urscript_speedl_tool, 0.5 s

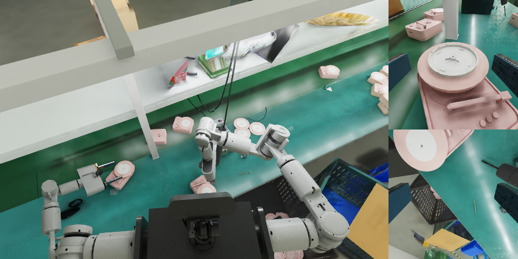R 86 1080 458, 21 98 -2, 9 1 100, 93. L -451 1172 514, 77 35 53, 56 1 -83, 93. Camera 1254, -1 83 56, 100 1 0

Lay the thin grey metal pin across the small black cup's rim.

speedl(in_tool([0.000, 0.000, 0.000, 0.00, 0.00, 0.00]), a=5) # right
rq_move(0) # right
speedl(in_tool([0.035, -0.001, -0.018, 0.00, 0.00, 0.00]), a=5) # left
rq_move(0) # left
